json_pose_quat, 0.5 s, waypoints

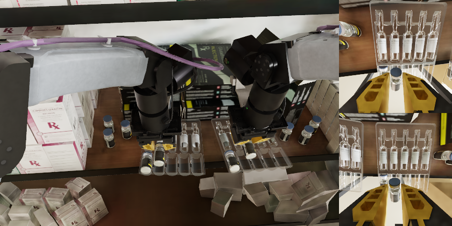R 302 -196 87, 17 -1 -98, 5 -100 2, 20. L 315 -4 69, 9 -7 -99, -9 -99 6, 20. Camera -86 6 569, 70 -6 -71, -8 -100 0
{"right": {"position": [0.302, -0.196, 0.087], "rotation": [0.008, 0.996, 0.028, 0.087], "gripper": 0.020}, "left": {"position": [0.315, -0.004, 0.069], "rotation": [0.034, 0.997, -0.045, 0.046], "gripper": 0.020}}

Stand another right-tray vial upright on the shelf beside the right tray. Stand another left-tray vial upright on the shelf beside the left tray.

{"right": {"position": [0.318, -0.248, 0.117], "rotation": [-0.074, 0.952, 0.129, 0.267], "gripper": 0.009}, "left": {"position": [0.331, 0.005, 0.124], "rotation": [0.071, 0.966, -0.077, 0.236], "gripper": 0.009}}
